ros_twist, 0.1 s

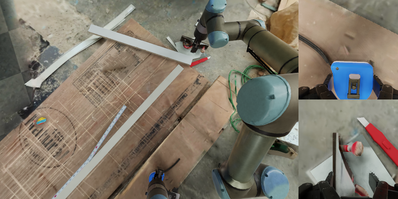R 631 -548 -28, -3 6 -100, -42 90 7, 67. L 283 132 25, 0 0 -100, -47 88 0, 72. Camera 484 -23 842, 12 -12 -99, -70 -71 0

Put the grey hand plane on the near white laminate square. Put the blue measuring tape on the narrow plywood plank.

right_twist: {linear: {x: 0.004, y: -0.004, z: 0.021}, angular: {x: 0.00, y: 0.00, z: 0.00}}
right_gripper: {position: 0.088}
left_twist: {linear: {x: 0.003, y: -0.007, z: 0.011}, angular: {x: 0.00, y: 0.00, z: 0.00}}
left_gripper: {position: 0.087}
